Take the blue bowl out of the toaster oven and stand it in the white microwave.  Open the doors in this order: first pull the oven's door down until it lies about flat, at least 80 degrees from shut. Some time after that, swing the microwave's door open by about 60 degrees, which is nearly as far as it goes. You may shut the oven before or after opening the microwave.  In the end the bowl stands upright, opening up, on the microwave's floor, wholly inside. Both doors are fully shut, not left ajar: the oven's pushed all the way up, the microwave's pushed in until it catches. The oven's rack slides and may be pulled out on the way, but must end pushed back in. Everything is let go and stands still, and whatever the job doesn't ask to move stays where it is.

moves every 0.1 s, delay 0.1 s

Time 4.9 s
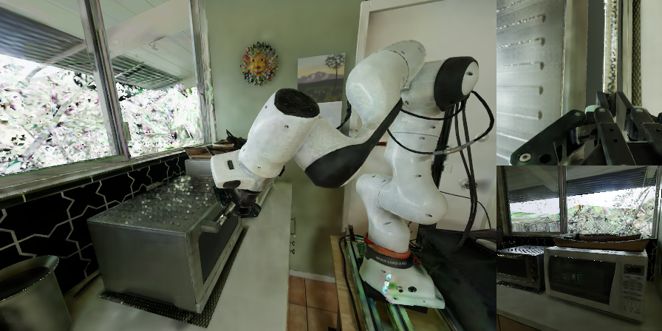C514 R482562360459576551581556481015e614481377

R535516491499500505490
R546523489499500505490
R554530487499500504490
R555534487499500504490
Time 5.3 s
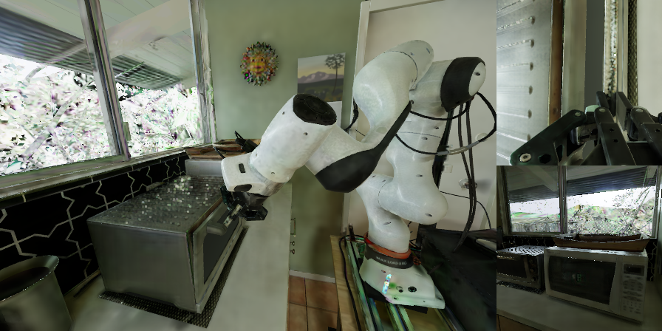C514 R487564359457574551579559481015e618481377

R553540487499500503490
R550544488499500503490
R545544489499499503490
R540548491498499504490
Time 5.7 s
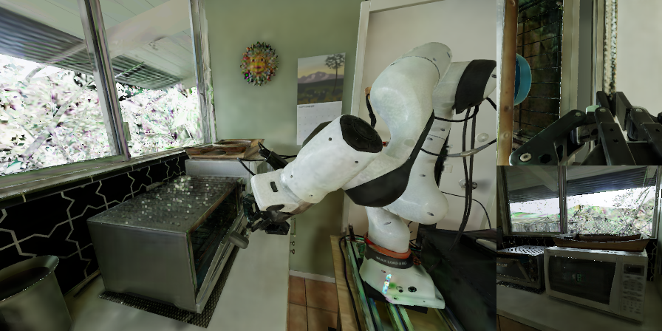C514 R501573355454572552577562482014e626481378

R537551492498499504490
R533551493499499504490
R529553494500499510490
R525554496502500515490
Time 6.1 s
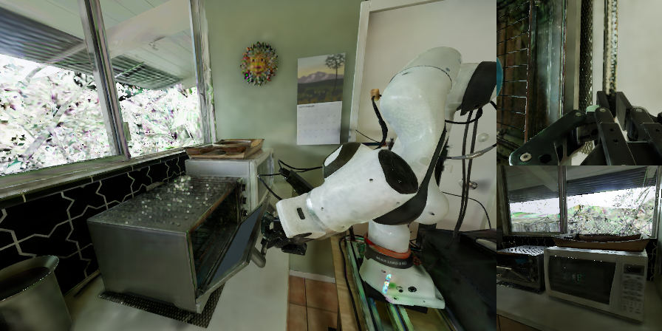C514 R509584353450569552573566483014e628482377

R520548497502500515490
R517552498502500515490
R514554498502500516490
R511546499502500513490
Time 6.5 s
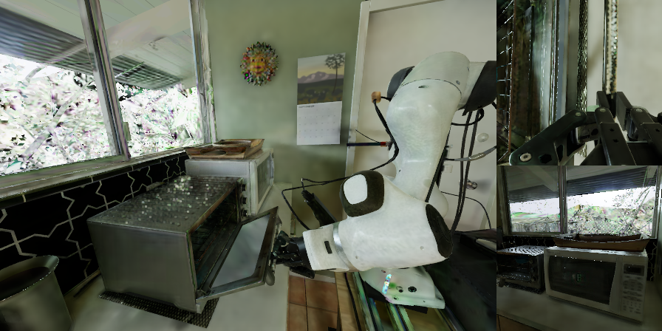C514 R513596352437556554559580486014e624481373

R508544500502501512490
R506543500502501511490
R505541501502501511490
R503541501502502510490
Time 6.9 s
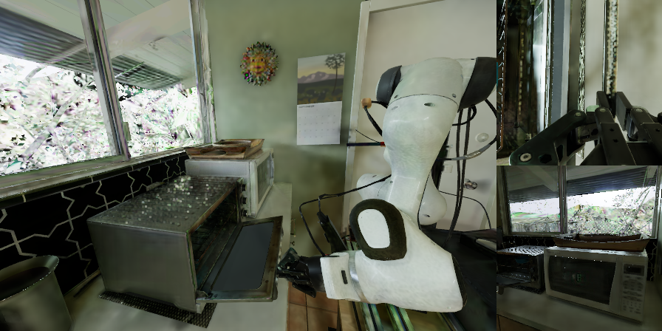C514 R514605351429544555546588490014e611482369

R503536502501502507490
R503532502501502504490
R503525501
R504518501
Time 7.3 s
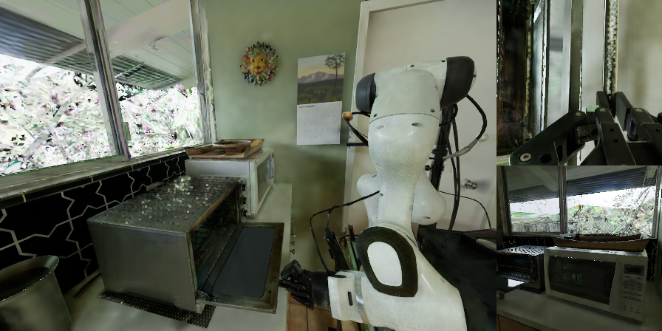C514 R514612351425536556538592491015e597484367

R505512501499502498514
R506509501499502498511
R507507500499501498511
R507505500
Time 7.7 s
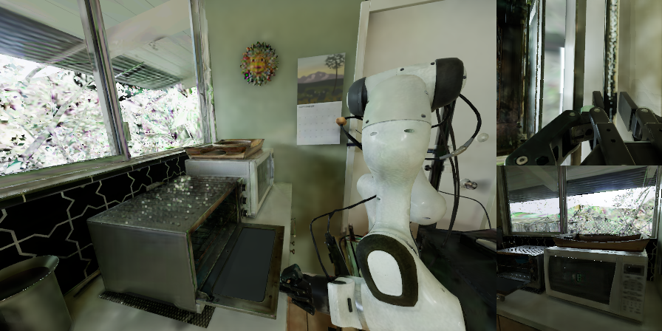C514 R514614351426537556539592492024e593485366

R510498497
R514492494
R519484490
R523476488
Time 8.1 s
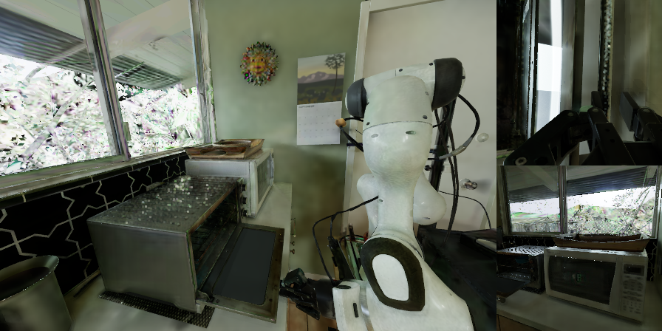C514 R517615349426539555541591491025e593485366

R518458493
R512442498
R506430503
R504422507
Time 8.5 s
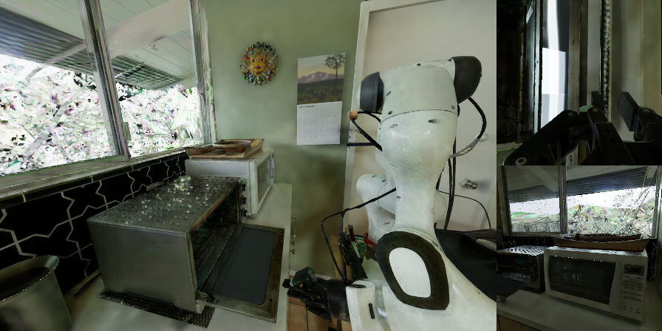C514 R521609345428540557542590489025e603483366

R505439509501499503500
R507458510
R508478511
R508491511
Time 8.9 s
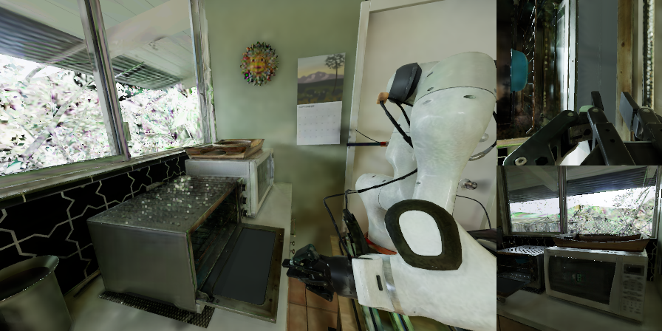C514 R521592344426537556538592491025e624482370

R506496510
R505497508
R504496506
R504496503
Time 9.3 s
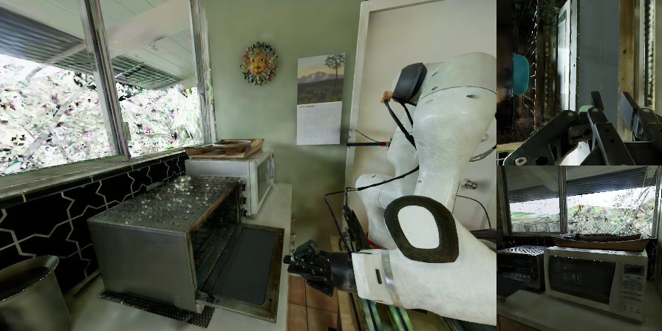C514 R521592346427538557540591490025e628482370

R503496501
R501498500
hold
hold
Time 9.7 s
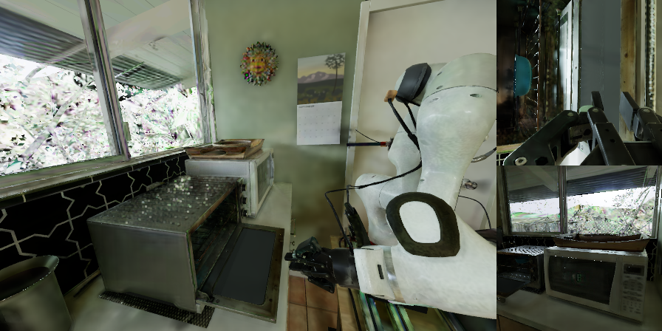C514 R522591347427537557539592490025e631482371

R499502500
R499502500
R499502500
R499502500
R499502500
R499502500
R499502499
R499502499
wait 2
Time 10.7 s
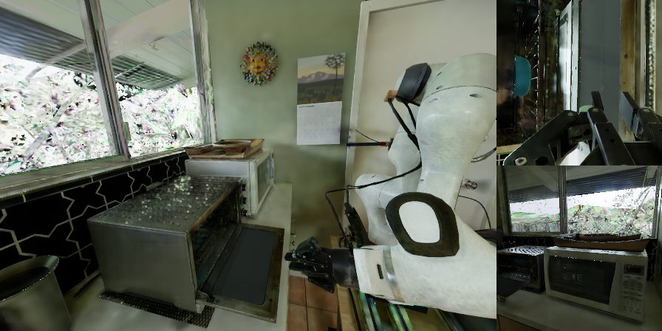C514 R523591347427538557540591490025e631482371

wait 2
R498499499
R498499499
R486488508
R475477517
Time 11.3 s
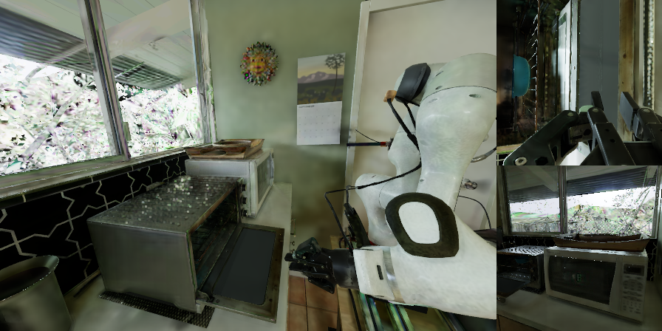C514 R522591347427538557540591490025e630482372

R463473521501500502500
R456472521501499504500
R464478515501498504500
R463486510502498504500
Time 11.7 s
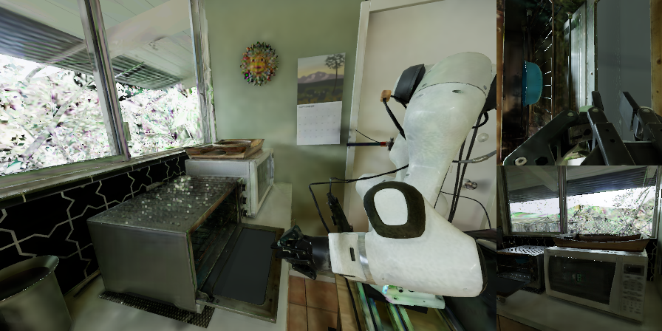C514 R512585353428537558538592489025e630482372

R461491507502498505500
R456495505502498506500
R452500505501499507506
R449503505501499508506
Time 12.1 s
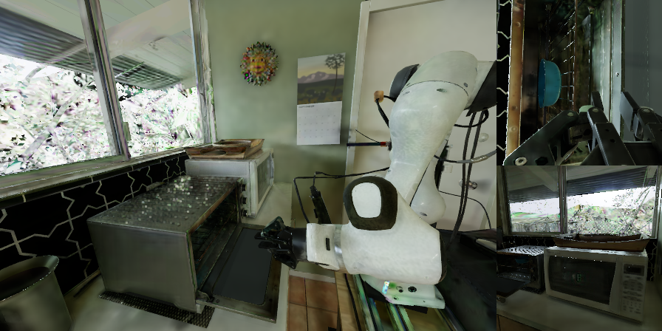C514 R501581357425532558534594493026e624482370

R453504504500500508505
R452505503500500508500
R451504502500500509500
R454503500500499509500
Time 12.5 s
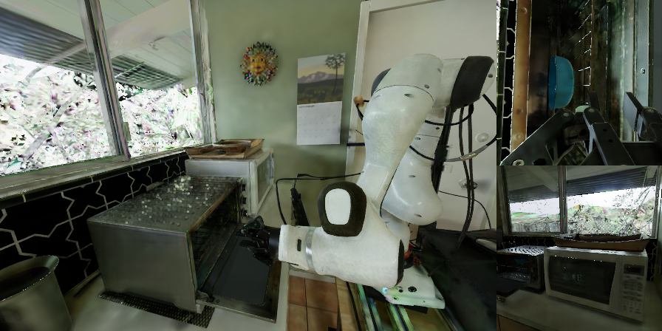C514 R486581360423525559527596495032e609482370

R456506507500499506500
R458510513499499504500
R469508511499500503500
R474507510499500503500
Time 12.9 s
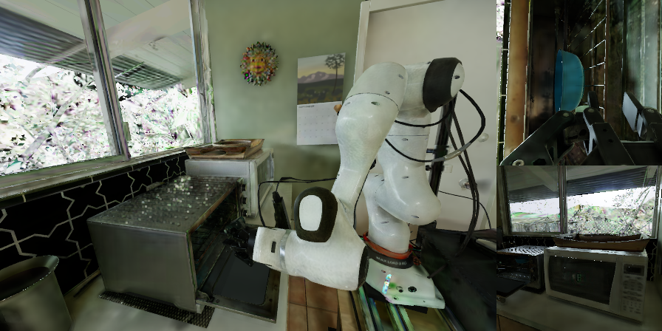C514 R474583365423522559525597495032e597483372

R477505506499499503500
R481502503499498504500
R485501502499498503500
R490501498499498503500
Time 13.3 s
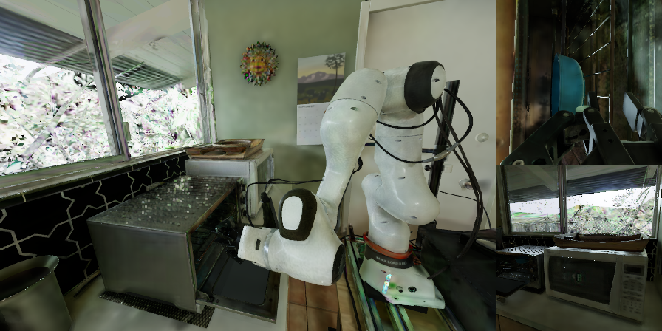C514 R469585369423522560524597495032e591485374

R493500495499498503500
R496499493499498503495
R497498493499498503495
R498498493499498503486
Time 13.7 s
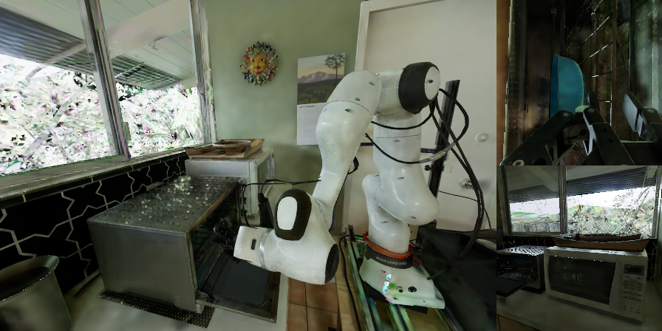C514 R467585369423523560525597495027e589485374

R498498493499498503491
R499498494499498503485
R501499495500499502493
R502499496500499501489
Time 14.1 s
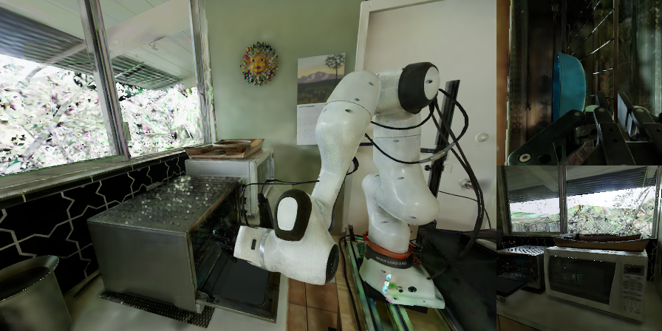C514 R467585369422521559522597494011e589485374

R503499496500500501494
R503499497500500500492
R504499496500500500492
R509499495501500500491
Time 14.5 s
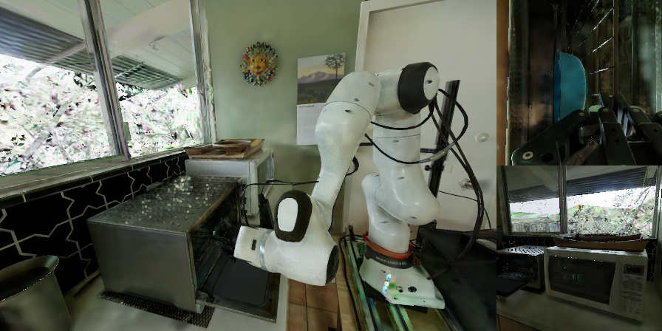C514 R467585369422521559522597494010e589485374

R514499494
R526499491
R537499488
R550499485
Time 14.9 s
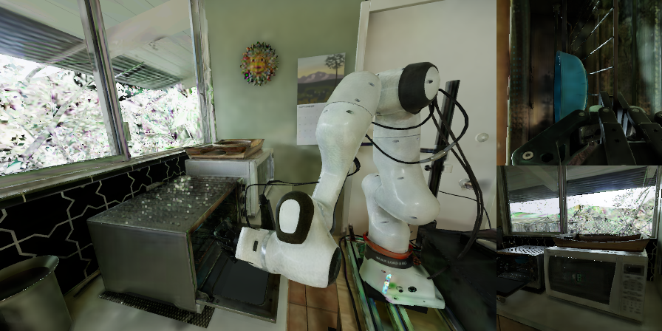C514 R469585368422519559520598495009e591485374

R559499482
R556499483
R558499483
R558499483
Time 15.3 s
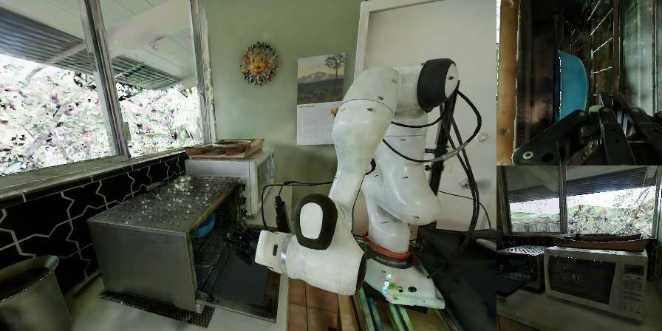C514 R481585365422519559520598495009e598483372

R552499484
R552499484
R552499484
R547499485
